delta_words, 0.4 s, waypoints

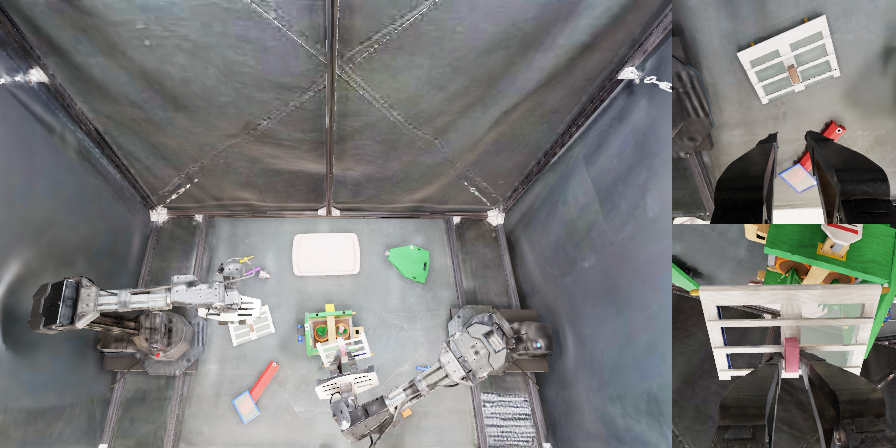R 46 1070 148, -3 61 79, -96 21 -20, 10. L -238 1077 232, 0 100 0, 100 0 0, 21. Camera 1243, 2 90 44, 100 -3 0

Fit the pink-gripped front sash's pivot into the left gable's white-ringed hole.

R down 8 away 20 tipaway 9 cw 5 tipleft 13 close 10 L right 0 tipaway 0 open 1
